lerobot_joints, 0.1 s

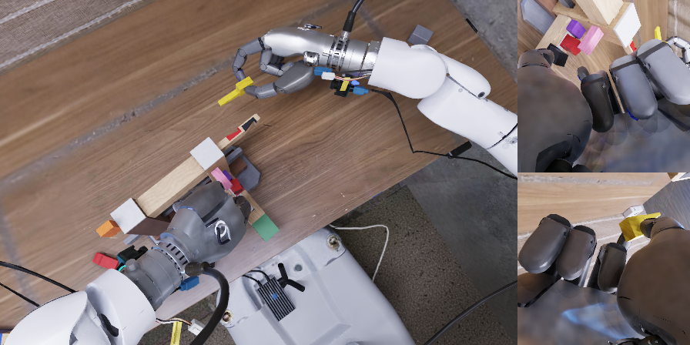R joints -32 -45 -26 -88 8 12 23, 630 -120 231, 3 90 -43, -99 7 8, 12, tips -20 -152 231, -15 -167 229, -4 -138 138, 19 -142 130, 32 -145 124. L joints 7 58 50 -118 53 -49 -20, 463 33 221, 43 2 -90, 23 -97 9, 36, tips -50 145 229, -48 187 230, -18 138 131, 4 142 127, 22 144 123. Camera 386 2 768, 18 -11 -98, -54 -84 0
{"right_j1.pos": -32.2, "right_j2.pos": -44.8, "right_j3.pos": -26.2, "right_j4.pos": -87.5, "right_j5.pos": 7.8, "right_j6.pos": 12.3, "right_j7.pos": 22.9, "right_grip.pos": 13, "right_thumb_x.pos": -19.7, "right_thumb_y.pos": -152.4, "right_thumb_z.pos": 231.3, "right_index_x.pos": -15.0, "right_index_y.pos": -167.3, "right_index_z.pos": 229.5, "right_middle_x.pos": -4.0, "right_middle_y.pos": -138.1, "right_middle_z.pos": 138.4, "right_ring_x.pos": 18.7, "right_ring_y.pos": -141.9, "right_ring_z.pos": 130.0, "right_little_x.pos": 32.5, "right_little_y.pos": -145.1, "right_little_z.pos": 123.9, "left_j1.pos": 7.0, "left_j2.pos": 58.2, "left_j3.pos": 50.1, "left_j4.pos": -118.4, "left_j5.pos": 53.4, "left_j6.pos": -48.9, "left_j7.pos": -20.3, "left_grip.pos": 38, "left_thumb_x.pos": -50.0, "left_thumb_y.pos": 144.5, "left_thumb_z.pos": 229.5, "left_index_x.pos": -47.6, "left_index_y.pos": 187.1, "left_index_z.pos": 230.2, "left_middle_x.pos": -18.4, "left_middle_y.pos": 138.3, "left_middle_z.pos": 130.6, "left_ring_x.pos": 4.3, "left_ring_y.pos": 141.9, "left_ring_z.pos": 127.0, "left_little_x.pos": 22.4, "left_little_y.pos": 144.5, "left_little_z.pos": 123.3}

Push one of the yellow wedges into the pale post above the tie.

{"right_j1.pos": -35.0, "right_j2.pos": -46.2, "right_j3.pos": -26.4, "right_j4.pos": -82.3, "right_j5.pos": 6.3, "right_j6.pos": 19.2, "right_j7.pos": 22.0, "right_grip.pos": 0, "right_thumb_x.pos": -19.7, "right_thumb_y.pos": -152.4, "right_thumb_z.pos": 231.4, "right_index_x.pos": -15.0, "right_index_y.pos": -167.4, "right_index_z.pos": 229.6, "right_middle_x.pos": -4.0, "right_middle_y.pos": -138.1, "right_middle_z.pos": 138.4, "right_ring_x.pos": 18.6, "right_ring_y.pos": -141.9, "right_ring_z.pos": 130.0, "right_little_x.pos": 32.5, "right_little_y.pos": -145.1, "right_little_z.pos": 123.9, "left_j1.pos": 6.8, "left_j2.pos": 58.1, "left_j3.pos": 50.1, "left_j4.pos": -118.3, "left_j5.pos": 53.3, "left_j6.pos": -48.9, "left_j7.pos": -20.3, "left_grip.pos": 40, "left_thumb_x.pos": -49.9, "left_thumb_y.pos": 144.9, "left_thumb_z.pos": 229.4, "left_index_x.pos": -47.3, "left_index_y.pos": 186.5, "left_index_z.pos": 230.1, "left_middle_x.pos": -18.4, "left_middle_y.pos": 138.3, "left_middle_z.pos": 130.6, "left_ring_x.pos": 4.3, "left_ring_y.pos": 141.9, "left_ring_z.pos": 127.0, "left_little_x.pos": 22.3, "left_little_y.pos": 144.7, "left_little_z.pos": 123.1}
